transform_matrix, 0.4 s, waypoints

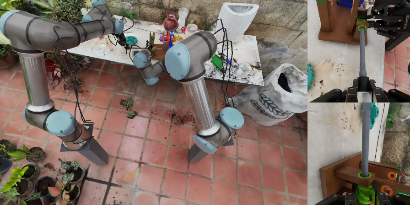R 579 -39 83, 83 -26 -50, 51 -4 86, 30. L 590 133 95, -22 -44 -87, -97 1 24, 23. Camera -341 3 944, 49 -4 -87, -4 -100 2
right matrix: 0.242 0.507 0.827 0.579 0.965 -0.040 -0.258 -0.039 -0.098 0.861 -0.499 0.083; gripper: 0.030
left matrix: 0.096 -0.971 -0.219 0.590 -0.898 0.010 -0.440 0.133 0.430 0.239 -0.871 0.095; gripper: 0.023

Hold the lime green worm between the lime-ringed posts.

right matrix: 0.242 0.507 0.827 0.579 0.965 -0.040 -0.258 -0.040 -0.098 0.861 -0.499 0.083; gripper: 0.000
left matrix: 0.096 -0.971 -0.221 0.591 -0.896 0.012 -0.443 0.115 0.433 0.241 -0.869 0.094; gripper: 0.000
